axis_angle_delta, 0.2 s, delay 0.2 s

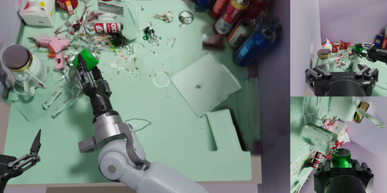R 602 107 133, 93 33 -16, -2 49 87, 54. L 416 252 174, 94 -17 -29, -18 -98 2, 102. Camera 302 -5 843, 27 -7 -96, -1 -100 6

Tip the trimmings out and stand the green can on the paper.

right position: -0.7 0.9 -0.2; rotation: -0.88 -0.44 0.16 15.7; gripper: 4.2
left position: 0.0 0.0 0.0
